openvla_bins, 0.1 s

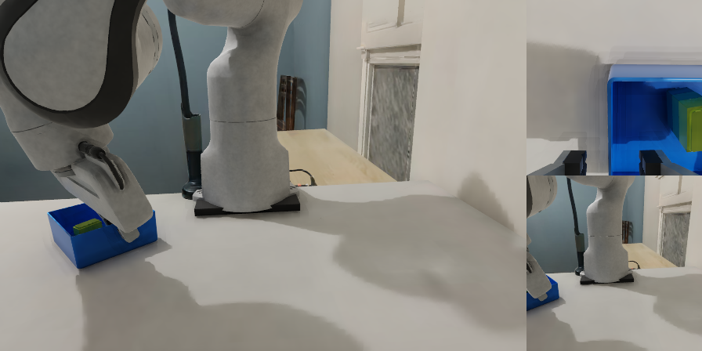R -183 64 464, 26 83 49, -69 -20 70, 35. Camera 233, -3 -95 -30

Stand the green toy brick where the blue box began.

129 125 127 128 128 128 115
